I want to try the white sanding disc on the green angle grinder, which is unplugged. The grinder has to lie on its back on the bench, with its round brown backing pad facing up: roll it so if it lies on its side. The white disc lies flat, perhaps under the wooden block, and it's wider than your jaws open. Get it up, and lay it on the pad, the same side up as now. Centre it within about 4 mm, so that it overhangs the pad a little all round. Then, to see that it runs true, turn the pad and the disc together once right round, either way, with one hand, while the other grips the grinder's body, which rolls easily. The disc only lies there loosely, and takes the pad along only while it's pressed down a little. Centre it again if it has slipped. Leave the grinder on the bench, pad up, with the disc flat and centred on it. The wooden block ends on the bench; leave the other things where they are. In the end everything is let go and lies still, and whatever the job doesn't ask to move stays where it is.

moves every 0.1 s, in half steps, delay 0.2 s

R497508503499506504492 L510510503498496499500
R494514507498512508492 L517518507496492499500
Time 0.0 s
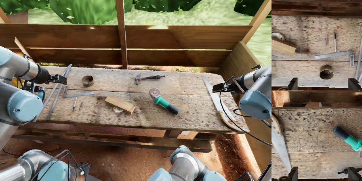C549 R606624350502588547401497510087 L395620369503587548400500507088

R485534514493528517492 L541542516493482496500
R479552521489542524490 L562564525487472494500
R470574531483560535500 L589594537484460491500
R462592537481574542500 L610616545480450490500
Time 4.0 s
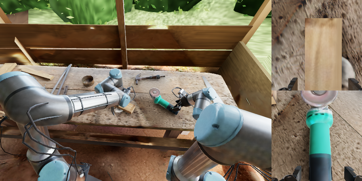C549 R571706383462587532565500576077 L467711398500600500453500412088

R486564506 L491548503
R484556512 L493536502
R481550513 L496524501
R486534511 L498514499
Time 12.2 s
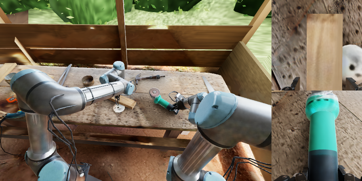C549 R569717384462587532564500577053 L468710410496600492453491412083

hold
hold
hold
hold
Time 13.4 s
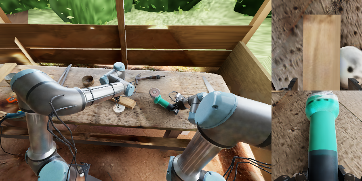C549 R569717384462587532564500577053 L468712409495600491453490412088

L492540498
L494528498
L496518499
L496510499
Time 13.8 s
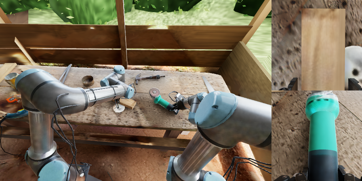C549 R569717384462587532564500577053 L467718409495600491453490412088

L496506501
L498502501
hold
hold
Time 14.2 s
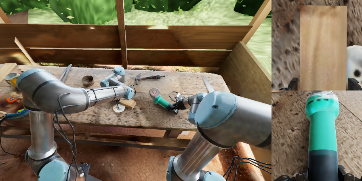C549 R569717384462587532564500577053 L467720409495600491453490412088

hold
hold
L500498500500500500460
L500498500500500500460
L500498500500500500460
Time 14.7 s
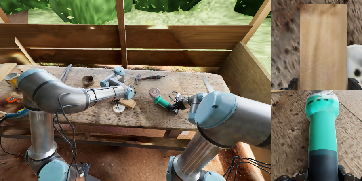C549 R569717384462587532564500577053 L467720409495600491453490412088

hold
L500498500500500500460
L500500500500500500460
L500498500501500498460
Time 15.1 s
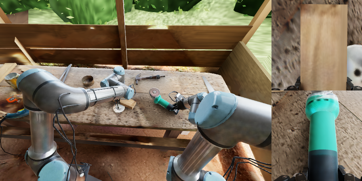C549 R569717384462587532564500577053 L467720409495599491453490412071

L502500501501500498460
L502500501
hold
hold
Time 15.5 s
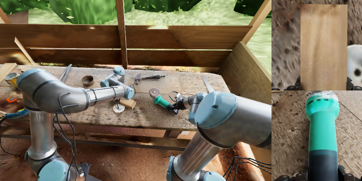C549 R569717384462587532564500577053 L467720409495599491453490412072

hold
hold
hold
hold
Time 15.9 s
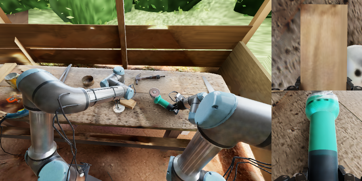C549 R569717384462587532564500577053 L467720409496600491453490412072

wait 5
L498486499
L500472500
L501464511502500501490
L506460523
L511468555507500498490
L517478584512500495490
L519488604514500494490
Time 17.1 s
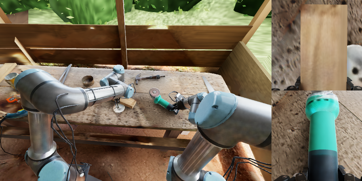C549 R569717384462587532564500577053 L467716410496600492453490412072

L520498615515500492490
L518508599512500493490
L515516582510500495490
L509528553505500497490
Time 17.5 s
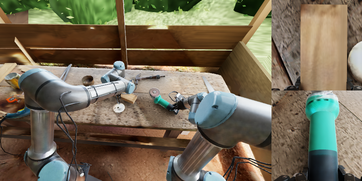C549 R569717384462587532564500577053 L469714420498600497453496412072

L505538533
L503538518
L501534511
L500526506
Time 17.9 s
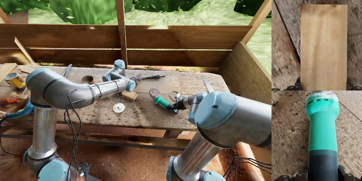C549 R569717384462587532564500577053 L471717428500600499453499412072

L501516504
L499510502
L499506502
L499506502
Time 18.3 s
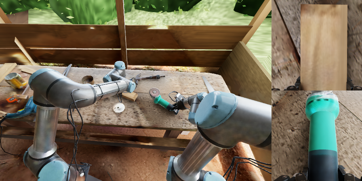C549 R569717384462587532564500577053 L471720429500600500453499412072

L499504502
L500504500
hold
hold
hold
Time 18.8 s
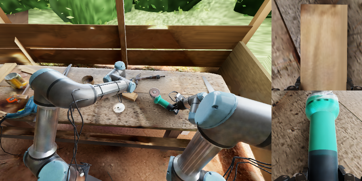C549 R569717384462587532564500577053 L471720429500600500453500412072

hold
L500500500500500500517
L500500500500500500517
L500500500500500500517
L500500500500500500517
L500500500500500500517
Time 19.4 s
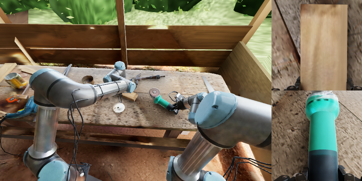C549 R569717384462587532564500577053 L471720429500600500453500412072

L500500500500500500505
hold
hold
hold
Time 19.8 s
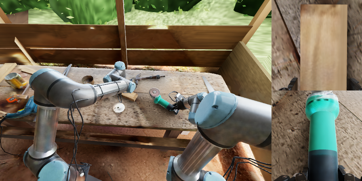C549 R569717384462587532564500577053 L471720429500600500453500412088

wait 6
L500486500
L500474500
L499446498
L498418499
L489414486502502499500
L480420475502504499500
L461442449502510499500
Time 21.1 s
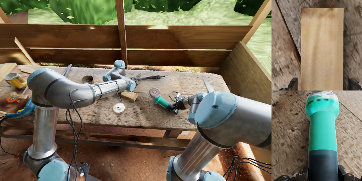C549 R569717384462587532564500577053 L471716429499600499453499412088

L445464427500514500500
L422482397500518500500
L407492378500520500500
L406498376500520500500
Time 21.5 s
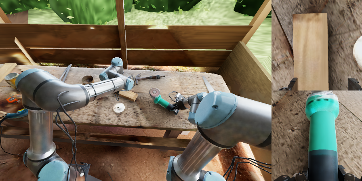C549 R569717384462587532564500577053 L467708423500600500450500413088

L410500381500520500500
L426502405501516498500
L443500427501512498500
L462500451501508498500
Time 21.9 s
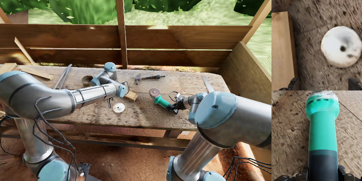C549 R569717384462587532564500577053 L456708409500600500443499418088

L479498471
L490498484
L495496494
L499496498
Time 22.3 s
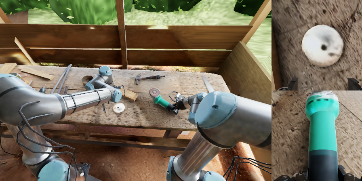C549 R569717384462587532564500577053 L450709402500600500440500420088

hold
hold
hold
hold
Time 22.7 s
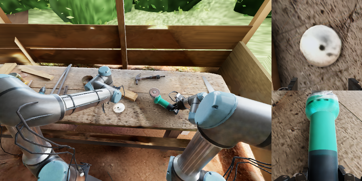C549 R569717384462587532564500577053 L450708401500600500439500420088

L500512500500500500468
L500524500500500500468
L500548500500500500468
L498570499
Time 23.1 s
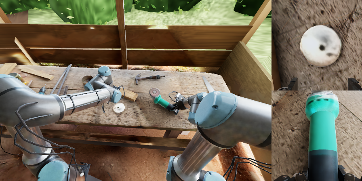C549 R569717384462587532564500577053 L450708401501600500439500420088

L498572499499500502476
L498566499499500502493
L498548499
L500532500
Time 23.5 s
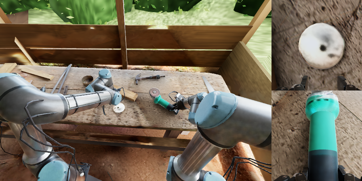C549 R569717384462587532564500577053 L450714401501600500439501421055

L500520500
L501512498
L501508498
L501506498
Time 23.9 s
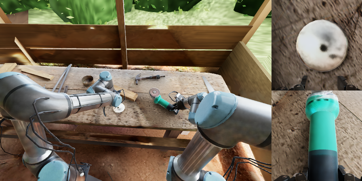C549 R569717384462587532564500577053 L450718402500600500439500421056

L501506498
hold
hold
hold
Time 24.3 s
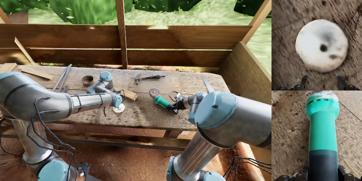C549 R569717384462587532564500577053 L450719401500600500439500420056

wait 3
L502502501
L504508499
L504514499
L505518497
L507516496
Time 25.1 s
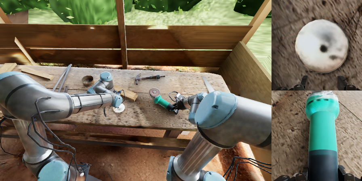C549 R569717384462587532564500577053 L450720401500600500439500420056

L508514494
L513510491
L516506488
L524504482
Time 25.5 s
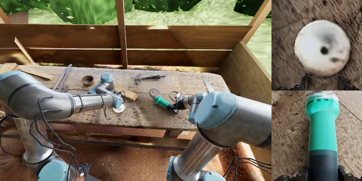C549 R569717384462587532564500577053 L451722401500600500439500420056

L530502476
L500500500
L500500500
L494498505
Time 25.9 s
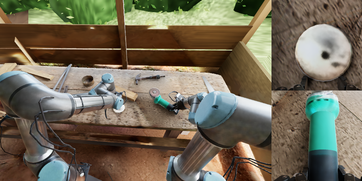C549 R569717384462587532564500577053 L453722400500600501439500420057

L484498512
L484498512
L488498511
L492498506
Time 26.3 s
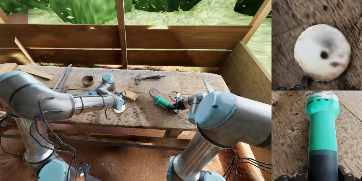C549 R569717384462587532564500577053 L453722400500600500439500421056

L497500503
hold
hold
hold
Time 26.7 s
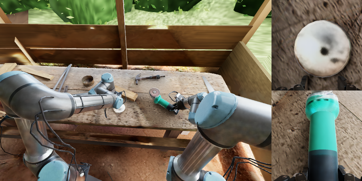C549 R569717384462587532564500577053 L452722401500600500439500420056

L502498499
L506498495
L513498491
L519498487
L524498482
L527498479
L528498477
L528498477
L525498480
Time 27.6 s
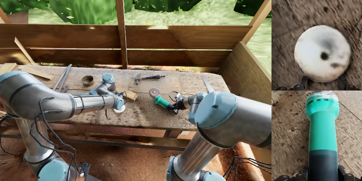C549 R569717384462587532564500577053 L454722399500600500439500420056

L522498482
L516498488
L511498491
L508498494
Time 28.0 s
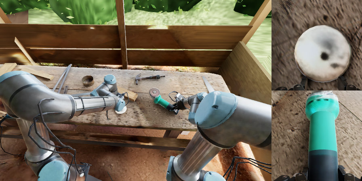C549 R569717384462587532564500577053 L457722397500600500439500420056

L506498495
L505498497
L502498499
hold
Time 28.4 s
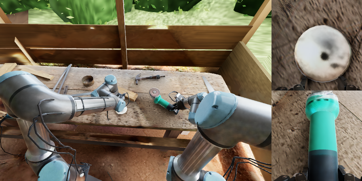C549 R569717384462587532564500577053 L458722396500600500439500420056

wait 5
L505500497
L509500492
L519500485
L527500479
L535500473
L540500470
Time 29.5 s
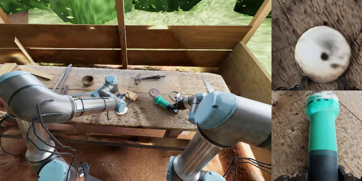C549 R569717384462587532564500577053 L459722395500600500439500420056

L543500469
L543500467
L543500467
L544500465
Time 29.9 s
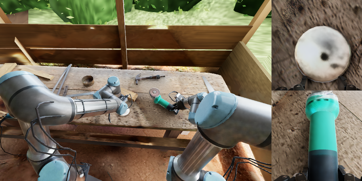C549 R569717384462587532564500577053 L464722392500600500439500420056

L544500465
L546502466
L546502466
L546502466
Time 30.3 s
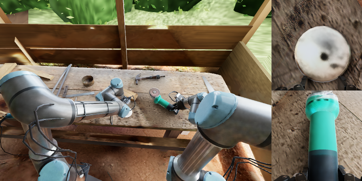C549 R569717384462587532564500577053 L469722388500600500439500420056

L546500466
L544500465
L544500465
L544500465
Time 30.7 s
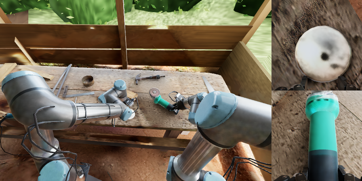C549 R569717384462587532564500577053 L474722384500600500439500420056

L546500466
L546500466
L546500466
L544500465
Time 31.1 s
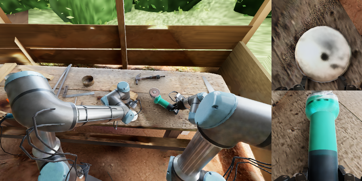C549 R569717384462587532564500577053 L480722380500600500439500420056

L543500467
L544500465
L544500465
L546502466500498500500
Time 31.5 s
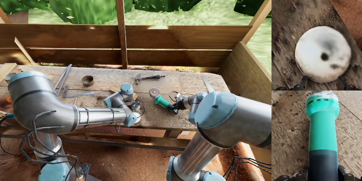C549 R569717384462587532564500577053 L485722376500600500439500420056

L546502466
L546502466
L545502468
L545502468
